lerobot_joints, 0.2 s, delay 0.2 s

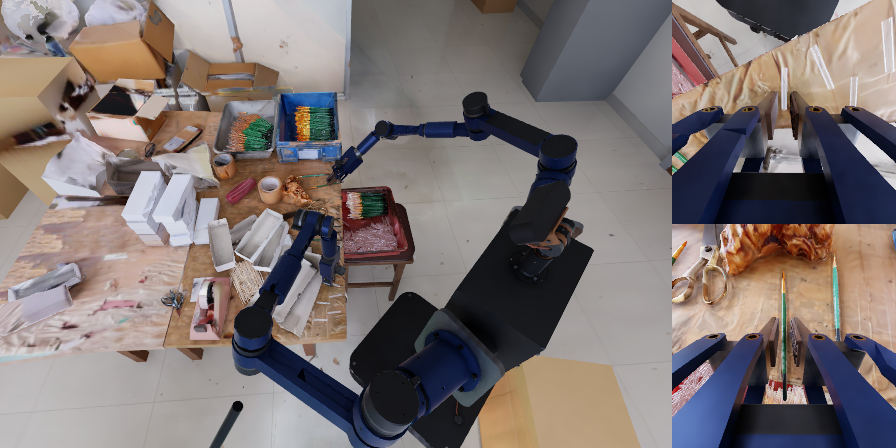R joints -17 62 -31 149 44 -69, 737 -218 26, 38 55 -74, 83 -56 1, 13. L joints -1 64 -78 82 -75 -86, 400 143 22, -1 0 -100, -36 93 0, 13. Camera 23 523 1077, 41 -44 -80, -74 -67 -1
{"right_j1.pos": -17.0, "right_j2.pos": 62.5, "right_j3.pos": -30.7, "right_j4.pos": 148.8, "right_j5.pos": 43.6, "right_j6.pos": -68.5, "right_grip.pos": 17, "left_j1.pos": -1.1, "left_j2.pos": 63.8, "left_j3.pos": -77.7, "left_j4.pos": 81.8, "left_j5.pos": -75.0, "left_j6.pos": -86.2, "left_grip.pos": 18}

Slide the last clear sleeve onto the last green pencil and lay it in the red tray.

{"right_j1.pos": -17.2, "right_j2.pos": 63.2, "right_j3.pos": -29.9, "right_j4.pos": 148.8, "right_j5.pos": 43.7, "right_j6.pos": -68.6, "right_grip.pos": 18, "left_j1.pos": -0.7, "left_j2.pos": 63.8, "left_j3.pos": -77.9, "left_j4.pos": 82.3, "left_j5.pos": -74.6, "left_j6.pos": -86.1, "left_grip.pos": 19}
